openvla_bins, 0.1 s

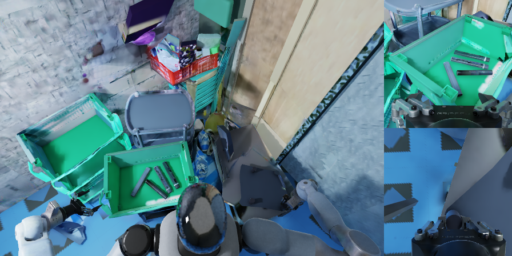R 550 478 1318, -6 58 81, -61 -67 43, 28. L -487 354 1109, 48 -13 87, 77 54 -34, 103. Camera 1430, 2 -55 -83

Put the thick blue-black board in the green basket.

126 123 121 128 128 128 0 128 128 128 128 128 128 255
